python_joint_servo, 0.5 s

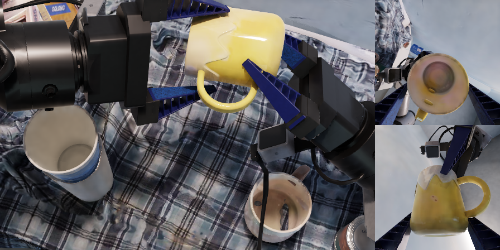R joints -35 -12 1 -49 -138 81 9, 451 -19 306, 26 86 44, -87 0 50, 83. L joints -26 48 -18 -109 101 40 22, 438 24 306, 43 -87 -25, 50 0 87, 103. Camera 142 -5 871, 34 7 -94, 19 -98 0
right.servo_j([-0.611, -0.209, 0.016, -0.861, -2.408, 1.416, 0.160])
right.gripper.move(0.083)
left.servo_j([-0.459, 0.833, -0.307, -1.897, 1.757, 0.705, 0.384])
left.gripper.move(0.103)

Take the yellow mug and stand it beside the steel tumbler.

right.gripper.move(0.061)
left.servo_j([-0.490, 0.809, -0.335, -1.871, 1.730, 0.692, 0.369])
